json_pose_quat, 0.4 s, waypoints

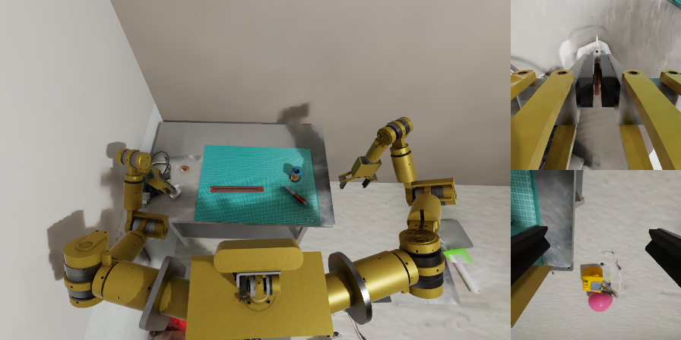R 422 -455 146, -2 1 -100, 2 -100 -1, 91. L 486 392 47, 10 -21 -97, -90 -43 0, 5. Camera -123 11 1252, 51 -2 -86, -4 -100 0
{"right": {"position": [0.422, -0.455, 0.146], "rotation": [0.004, -1.000, -0.012, 0.009], "gripper": 0.091}, "left": {"position": [0.486, 0.392, 0.047], "rotation": [0.063, 0.839, -0.531, 0.101], "gripper": 0.005}}

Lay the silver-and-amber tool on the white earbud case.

{"left": {"position": [0.485, 0.394, 0.042], "rotation": [0.061, 0.840, -0.530, 0.100], "gripper": 0.022}}
